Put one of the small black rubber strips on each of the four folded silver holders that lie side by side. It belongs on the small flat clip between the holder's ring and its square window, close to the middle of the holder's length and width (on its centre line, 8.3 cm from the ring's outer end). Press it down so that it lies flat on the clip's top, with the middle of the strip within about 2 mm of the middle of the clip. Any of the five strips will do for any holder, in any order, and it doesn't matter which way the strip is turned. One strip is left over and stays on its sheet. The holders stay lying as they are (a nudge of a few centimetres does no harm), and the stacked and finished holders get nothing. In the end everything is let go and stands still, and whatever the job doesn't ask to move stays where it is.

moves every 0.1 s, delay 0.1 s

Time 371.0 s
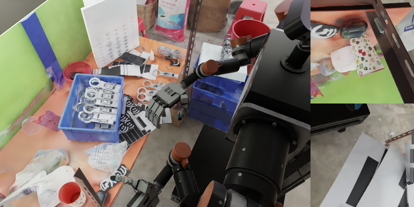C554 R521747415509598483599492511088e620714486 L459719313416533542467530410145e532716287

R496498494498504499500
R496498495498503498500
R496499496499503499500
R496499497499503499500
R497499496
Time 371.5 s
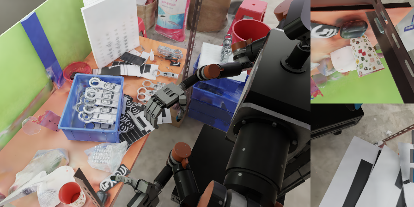C554 R518746413510597480599490505088e621715480 L459719313416533542467530410145e532716287

R497500496499502500500
R498500497
R499500497500502499500
R498500497
R498500497
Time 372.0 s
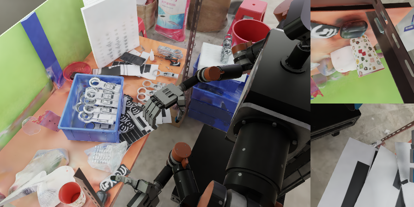C554 R517746411510597479599490502088e621715476 L459719313416533542467530410145e532716287

R498500498499501500500
R499500498
R499500498500501500500
R499500498
R499500498500501500500
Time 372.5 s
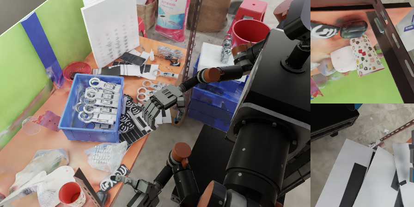C554 R516746410510597478599490500088e621715474 L459719313416533542467530410145e532716287

R498500498499502500500
R499500498
R500502499
R501503500
R501502500
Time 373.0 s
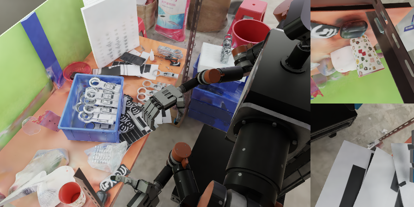C554 R516747410509597477599490498088e621715473 L459719313416533542467530410145e532716287

R500502500
hold
hold
Re498499505
Re498499505
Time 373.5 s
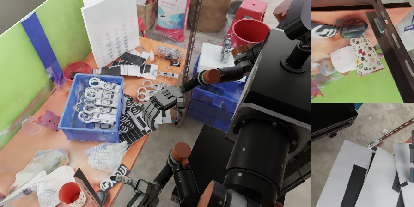C554 R516747410510597477599490498089e621715473 L459719313416533542467530410145e532716287

hold
hold
hold
hold
hold
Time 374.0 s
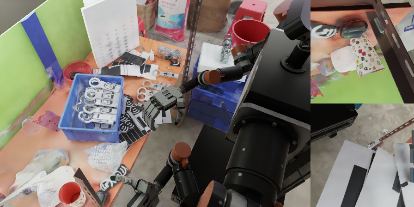C554 R516747410510597477599490498089e621715474 L459719313416533542467530410145e532716287

hold
hold
R501500501
R501501501
R502501501
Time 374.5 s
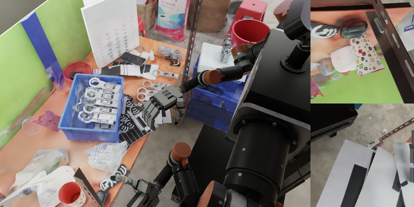C554 R516747410509597477599490498089e621715475 L459719313416533542467530410145e532716287

R502500502
R502500502
hold
R501500501
R502500501
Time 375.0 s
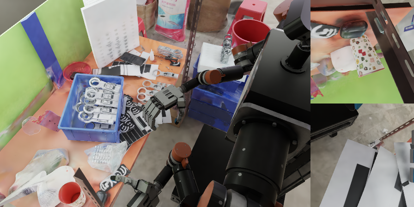C554 R517747411509597477599490499089e622716475 L459719313416533542467530410145e532716287

hold
hold
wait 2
R500499502500498499500
R500497503500496499500
R502497505500495500500
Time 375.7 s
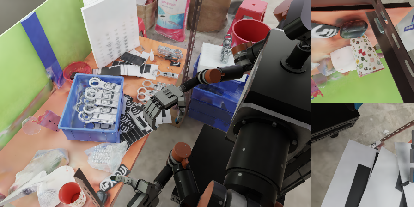C554 R517747411511597477599489501089e621715478 L459719313416533542467530410145e532716287

R504498505499494500500
R504499505499495499500
R502499504500497500500
R502500504500497500500
R502500504
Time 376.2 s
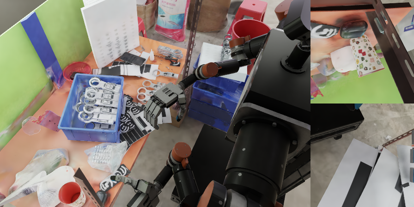C554 R519746413514596477599488510089e617713486 L459719313416533542467530410145e532716287

R501500505501498500500e499499502
R502500504
R501500503499498500500
R501500502
R501500503
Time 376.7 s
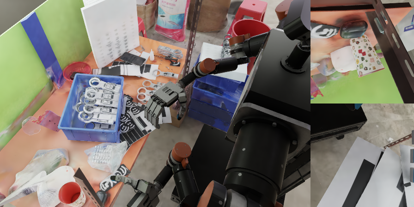C554 R520746415514596478598488513089e616712489 L459719313416533542467530410145e532716287

R501500502500499500500
R501500502500498500500
R501500503
R501500503e501501498
R501500502500499500500e501501497
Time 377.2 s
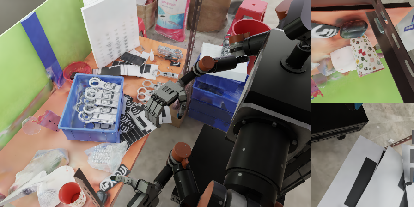C554 R520746416515597478598489515089e616711490 L459719313416533542467530410145e532716287

R502500501
R502500501
R501501501
R501501502
R501501501
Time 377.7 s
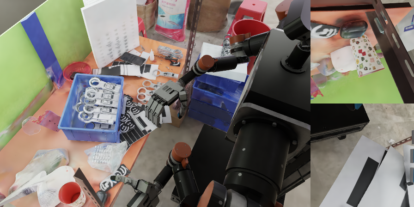C554 R521746417515596478598488516089e617712490 L459719313416533542467530410145e532716287

hold
R501501500
hold
hold
hold
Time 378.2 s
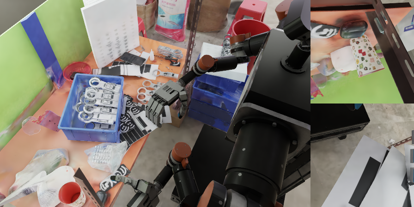C554 R521747417515596478598488516089e617712490 L459719313416533542467530410145e532716287

hold
R500499500
hold
R499500501
hold
R500499502
R500500502
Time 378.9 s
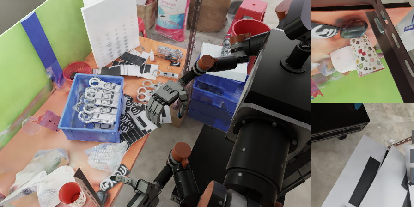C554 R521747418515596478598488516089e617712490 L459719313416533542467530410145e532716287

R500500502
R500500502
hold
hold
hold
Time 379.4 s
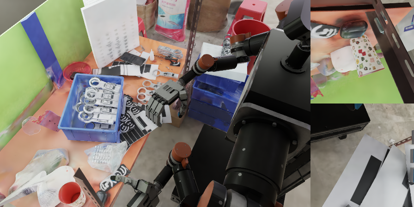C554 R521747418515596478598488516089e617712491 L459719313416533542467530410145e532716287

hold
R500498500
R500496500
R498499503501500503500
R497503506502499506500
R498503506502500505500
R498502506501500503500
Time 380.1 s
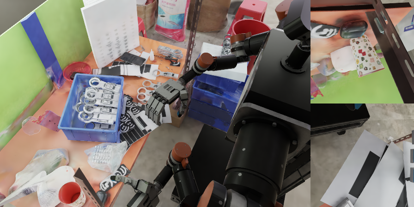C554 R520747420509598481599494516089e618712492 L459719313416533542467530410145e532716287

R498503505501499503500
R498502505
R498502505500500502500
R498502504
R499502503500500501500
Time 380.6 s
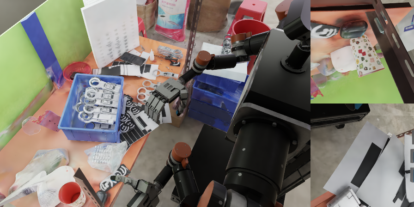C554 R519748423505598482599499517089e618712492 L459719313416533542467530410145e532716287

R499501503501500502500
R499501503
R499501502
R499501502500500501500
R499501502
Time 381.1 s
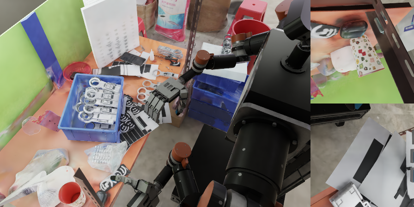C554 R519748424502599483599501517089e618712492 L459719313416533542467530410145e532716287

R500502502500500501500
R499501502
R499501502
R499501502501500501500
R500501502
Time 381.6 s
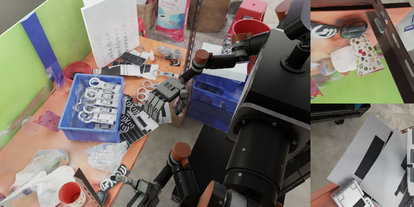C554 R518749425500599484599502517089e619712492 L459719313416533542467530410145e532716287

R500501502
R499501501
R499501501
R500501500
R500502500
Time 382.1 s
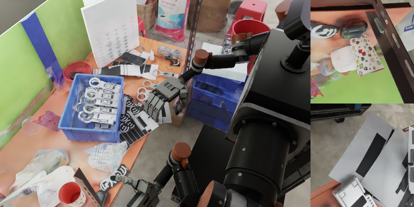C554 R518750426500599484599503517089e618712492 L459719313416533542467530410145e532716287

R500502500
hold
hold
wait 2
R501500499
hold
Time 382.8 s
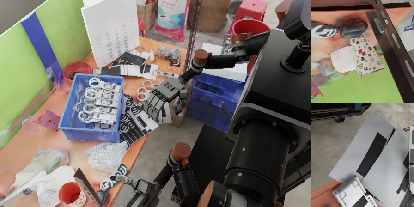C554 R518750426500599484599503517089e619712492 L459719313416533542467530410145e532716287

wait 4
R501501500
R502502500
hold
hold
hold
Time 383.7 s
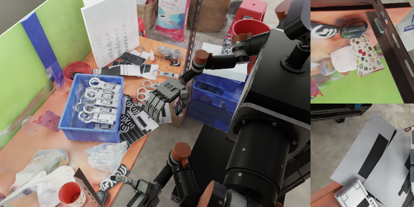C554 R519751426500599484599502517089e619712492 L459719313416533542467530410145e532716287

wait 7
R499500501
hold
hold
hold
hold
hold
hold
R500499500
hold
R499499500
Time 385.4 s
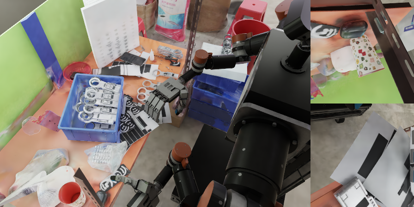C554 R519750426500599484599503517090e619712492 L459719313416533542467530410145e532716287

hold
hold
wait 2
R500501500
hold
R500501500
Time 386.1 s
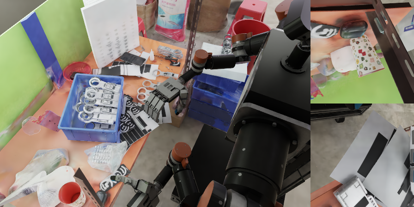C554 R518751426500599484599503517090e619712492 L459719313416533542467530410145e532716287

R500501500
hold
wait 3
R500501500
R501502500
hold
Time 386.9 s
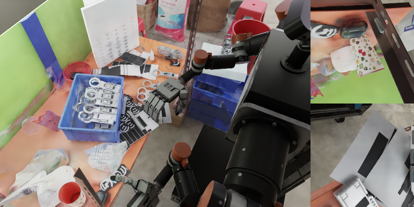C554 R518751426500599484599503517090e619712492 L459719313416533542467530410145e532716287

hold
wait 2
R500501500
hold
R500501500
R500502500
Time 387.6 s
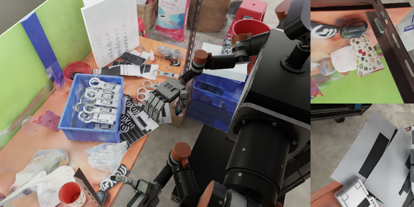C554 R518751426500599484599503517090e619712491 L459719313416533542467530410145e532716287

hold
hold
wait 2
R500499501
R500497501
R500496500
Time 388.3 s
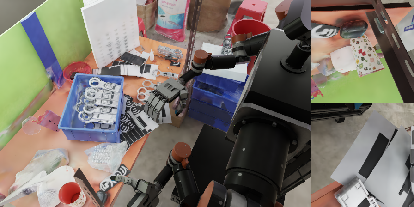C554 R519751426500599484599502517090e619712491 L459719313416533542467530410145e532716287

R500496500
R500498500
hold
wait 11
R500500500500500501496
R500500500500500501495
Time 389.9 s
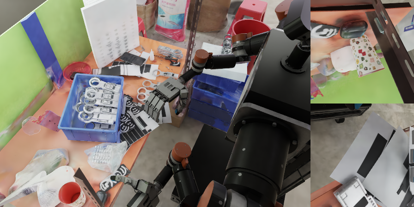C554 R518750426499599484598503517088e619712492 L459719313416533542467530410145e532716287

hold
hold
hold
hold
hold
hold
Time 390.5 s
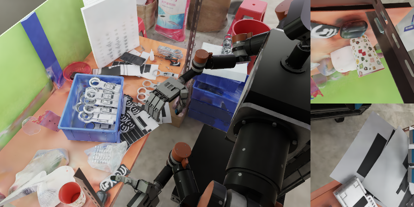C554 R518750426499599484599503517084e619712492 L459719313416533542467530410145e532716287

hold
hold
R499499500
R498499499
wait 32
R500500500500500500495
R500500500500500500495
hold
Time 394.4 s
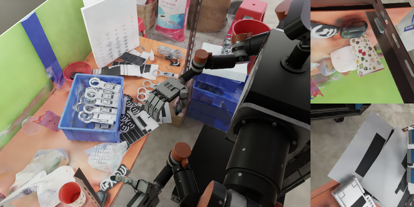C554 R518750426499599484598503517078e618712492 L459719313416533542467530410145e532716287

hold
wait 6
R498499498
R495498497500499500500
R494498497
R496499498
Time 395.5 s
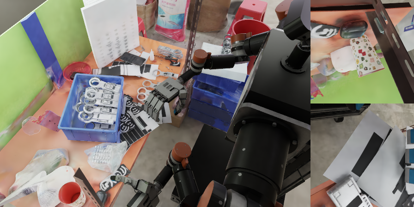C554 R516749425500599484598503518078e617711491 L459719313416533542467530410145e532716287

R497500498
R496499498501499499500
R495499497
R496500498
R497500498
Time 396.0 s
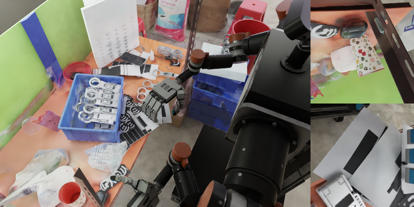C554 R515749424501599485598502519078e614710490 L459719313416533542467530410145e532716287

R497500498
R497499498
R497499499
hold
R499500499
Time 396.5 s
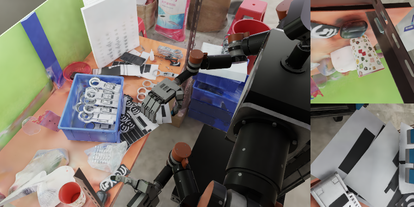C554 R513749423501599485598502519078e612709489 L459719313416533542467530410145e532716287

R498500499500499500500
R498500499
R498500499
R498500498
R498500498
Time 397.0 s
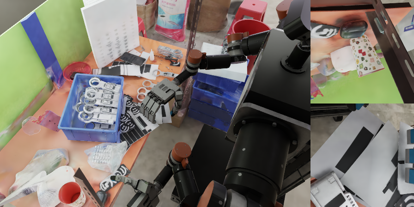C554 R512750422501599485598502519078e611709488 L459719313416533542467530410145e532716287

R498500499
R498500499
R499501499
R500502500
hold
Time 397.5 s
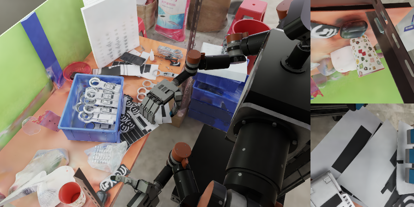C554 R512750422501599485598502520078e610708487 L459719313416533542467530410145e532716287

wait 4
R500500499
R499501499
hold
R500501500
R500501500
